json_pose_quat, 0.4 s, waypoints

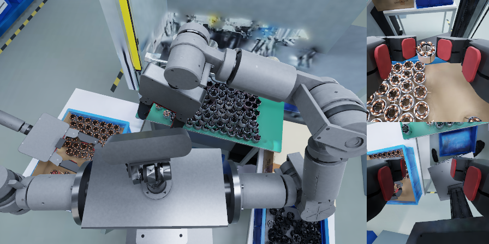R 349 20 477, 9 21 -97, -38 -90 -23, 106. L 266 315 243, -27 -78 -56, -92 39 -9, 11. Base. Head 7 48. Camera -23 -49 1216, 45 -3 -89, -1 -100 2
{"right": {"position": [0.349, 0.020, 0.477], "rotation": [0.115, -0.974, 0.196, -0.023], "gripper": 0.106}, "left": {"position": [0.266, 0.315, 0.243], "rotation": [0.366, 0.470, -0.749, 0.291], "gripper": 0.011}, "base": [0.000, 0.000, 0.000], "head": [0.121, 0.836]}

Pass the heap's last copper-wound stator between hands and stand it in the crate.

{"right": {"rotation": [0.115, -0.973, 0.196, -0.024]}, "left": {"position": [0.194, 0.384, 0.218], "rotation": [0.366, 0.488, -0.746, 0.267], "gripper": 0.002}, "base": [0.000, 0.000, 0.004], "head": [0.120, 0.835]}
